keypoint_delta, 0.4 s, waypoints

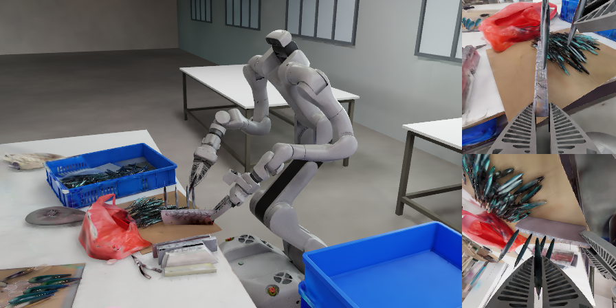R -160 732 1643, -35 61 -71, 92 38 -12, 10. L -75 853 1583, -71 70 -1, -1 0 100, 25. Base. Camera 895, 0 34 94, 100 0 0

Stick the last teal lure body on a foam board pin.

R534500466511516510492494501 L501501499499500495499500507 B500501500
